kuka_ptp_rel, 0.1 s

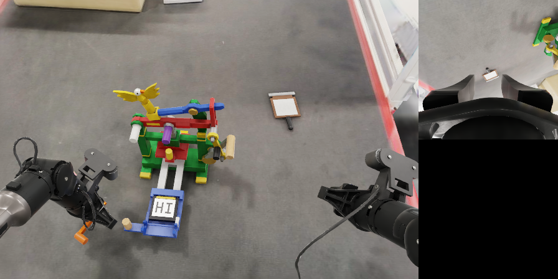R joints 1 63 -51 11 47 11, 285 -267 217, 57 18 -80, 15 94 32, 36. L joints -11 97 -60 -4 52 26, 314 230 76, 13 -6 -99, 57 82 2, 7. Camera 22 -23 795, 56 0 -83, 1 -100 0

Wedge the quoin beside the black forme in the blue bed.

R: PTP_REL {A1 0.65, A2 0.35, A3 0.07, A4 0.57, A5 -0.22, A6 1.73}
R: GRIP(36.4)
L: PTP_REL {A1 -0.68, A2 -1.06, A3 0.20, A4 -0.47, A5 -0.49, A6 -1.62}
L: GRIP(0.0)
